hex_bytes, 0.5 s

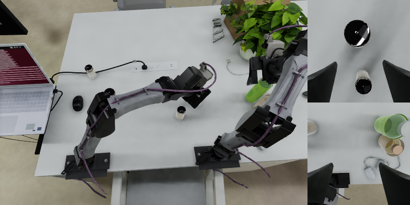R 428 592 408, -1 89 45, 100 -1 5, 87. L 175 701 409, 61 67 43, 59 -1 -81, 86. Camera 853, -1 88 47, 100 2 0

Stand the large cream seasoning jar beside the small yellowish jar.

7C586980D8008008000008608188538A682776E000
